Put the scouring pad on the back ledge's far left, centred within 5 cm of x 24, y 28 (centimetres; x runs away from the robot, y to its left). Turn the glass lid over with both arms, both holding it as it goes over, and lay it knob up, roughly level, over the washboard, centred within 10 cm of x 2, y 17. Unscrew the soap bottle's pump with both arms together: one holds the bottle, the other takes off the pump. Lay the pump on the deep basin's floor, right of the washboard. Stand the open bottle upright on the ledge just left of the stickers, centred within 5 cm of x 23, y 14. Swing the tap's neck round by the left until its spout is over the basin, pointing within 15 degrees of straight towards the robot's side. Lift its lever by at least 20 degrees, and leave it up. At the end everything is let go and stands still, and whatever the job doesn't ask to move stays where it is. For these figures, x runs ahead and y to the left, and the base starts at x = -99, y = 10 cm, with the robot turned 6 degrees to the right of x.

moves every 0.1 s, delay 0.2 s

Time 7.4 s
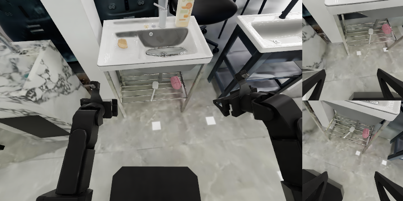C559 R568609315471574561589497546079e604594213 L450625320498568573600504500088e438606209

R503479479497491498500 L506497490
R504486486498495498500 L505498494
R502493493499497500500e518483499 L504500496
R503496498e515485501 L504500496
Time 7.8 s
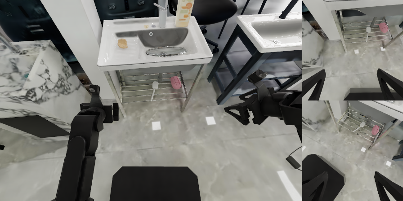C559 R569600304463578550581500559079e615585210 L452623315499569572600501500088e440606204

R503499498499499497500 L504500496
R498500498 L503500497
R497499499 L502500498
R498499499
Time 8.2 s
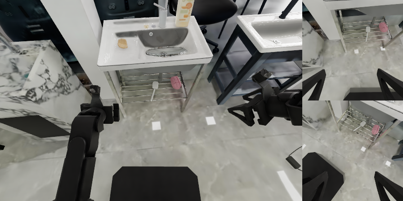C559 R571598303464579550580499560079e619582210 L452623314499569572600501500088e440606204

hold
hold
hold
hold
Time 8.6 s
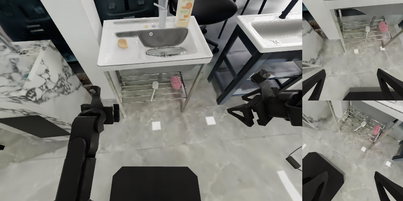C559 R570598303463579549579499561079e619582211 L453623314500569572600500500088e440606204

B505499500
B510499501
B515498501
B519497502
B520497502
L500498501 B521497502
L500498501 B521497502
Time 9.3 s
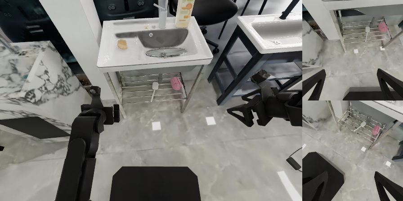C559 R573597301464579550580499560079e621581208 L456623313501570572600500499088e442605202

L500498501 B521497502
B521497502
B521496502
B521496501
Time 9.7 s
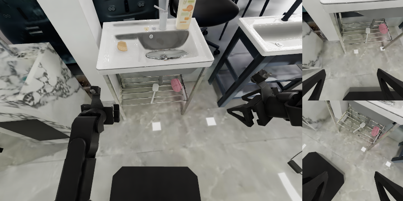C559 R565600305463579549580499561079e614584213 L448626317500570572600500499088e434608206

B521496501
B520497502
B520497502
B520497502
